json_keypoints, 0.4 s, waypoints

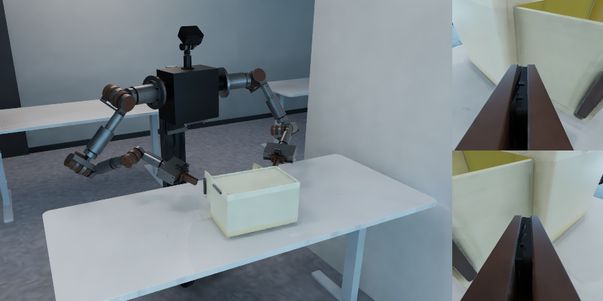R 632 -336 144, 80 49 -34, 52 -85 0, 0. L 723 47 146, 49 -80 -34, -85 -53 0, 0. Base. Camera 1994 -1201 869, -75 57 -34, 61 80 0
{"right": {"points": [536.1, -395.0, 183.8, 627.2, -327.4, 143.5, 637.7, -344.4, 143.6]}, "left": {"points": [663.6, 143.2, 186.3, 714.3, 41.8, 145.6, 731.4, 52.4, 145.6]}, "base": [0.0, 0.0, 0.000]}

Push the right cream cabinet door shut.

{"right": {"points": [536.1, -395.0, 183.8, 627.3, -327.4, 143.5, 637.7, -344.4, 143.6]}, "left": {"points": [663.6, 143.3, 186.3, 714.3, 42.0, 145.7, 731.4, 52.5, 145.6]}, "base": [13.1, -0.5, 0.006]}
